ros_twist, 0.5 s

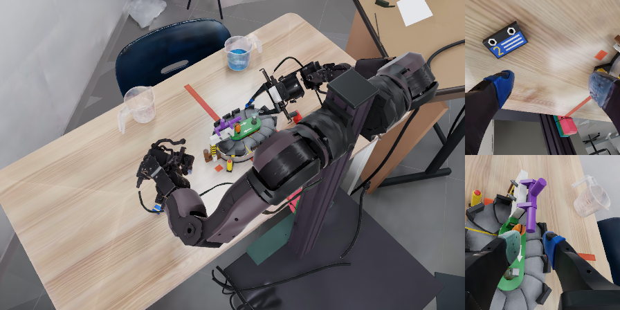R 317 -22 148, 29 86 -42, 86 -4 51, 22. L 255 247 85, 6 -29 -96, 58 -77 27, 72. Camera -261 462 1105, 43 -31 -85, -59 -81 0

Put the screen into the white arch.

right_twist: {linear: {x: 0.000, y: 0.000, z: 0.000}, angular: {x: 0.00, y: 0.00, z: 0.00}}
right_gripper: {position: 0.022}
left_twist: {linear: {x: -0.016, y: 0.059, z: -0.032}, angular: {x: -0.03, y: 0.44, z: 0.39}}
left_gripper: {position: 0.072}
